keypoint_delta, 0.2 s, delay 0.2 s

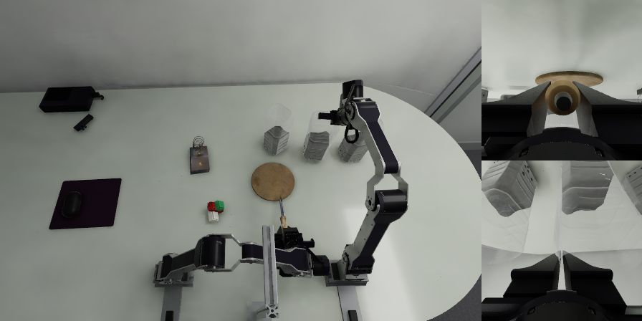R 336 751 617, 9 82 57, -99 2 13, 2. L 135 928 268, -1 62 79, -100 0 -2, 24. Camera 989, -2 86 51, 100 2 0

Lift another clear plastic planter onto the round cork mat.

R456496467487499503495499499 L500500500525500500476500500
